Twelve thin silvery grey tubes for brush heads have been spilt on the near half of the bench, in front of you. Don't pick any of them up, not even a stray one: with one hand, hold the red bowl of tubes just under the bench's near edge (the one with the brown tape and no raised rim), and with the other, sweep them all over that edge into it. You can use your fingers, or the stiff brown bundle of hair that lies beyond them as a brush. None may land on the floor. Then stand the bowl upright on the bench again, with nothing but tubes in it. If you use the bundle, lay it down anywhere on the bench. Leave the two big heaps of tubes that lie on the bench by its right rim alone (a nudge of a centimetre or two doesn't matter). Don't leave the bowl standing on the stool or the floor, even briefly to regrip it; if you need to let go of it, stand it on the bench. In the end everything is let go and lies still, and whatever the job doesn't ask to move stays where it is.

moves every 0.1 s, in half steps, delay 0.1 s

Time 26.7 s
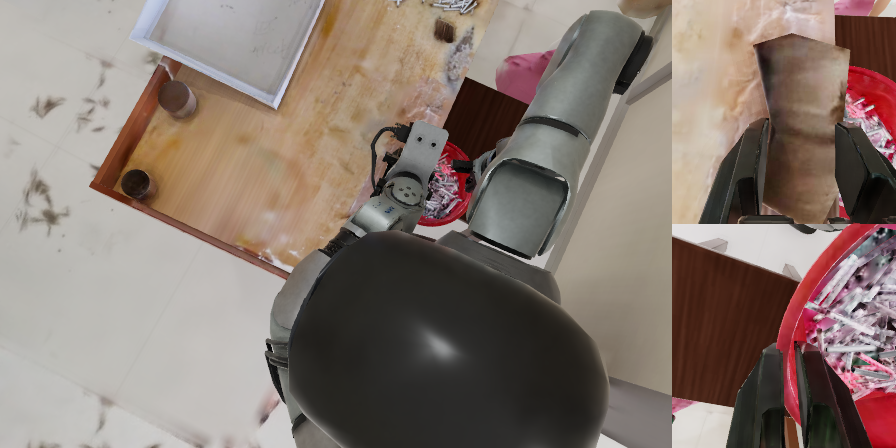C581 R558690294490600500401490509005e564600307 L533670304528573562591500459034e492624242

R497498508 L517494486496508496490
R497500508 L509486489496506496490
R497500508 L487478487497504494490
R498500510 L466474485497500497490
R498500510 L440478475499496496490
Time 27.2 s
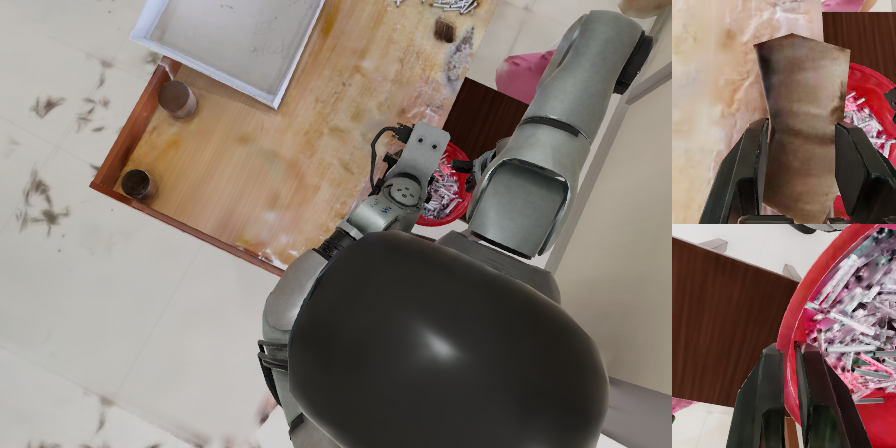C581 R558690294490599500401490509005e564600307 L531668302530574560589499455034e488622241

R498500510 L428482469497494494490
R498500510 L410488465499492496490
R498500510 L410488465500494494490
R498498507 L407488462500494494490
R499498504 L406486466503492494490
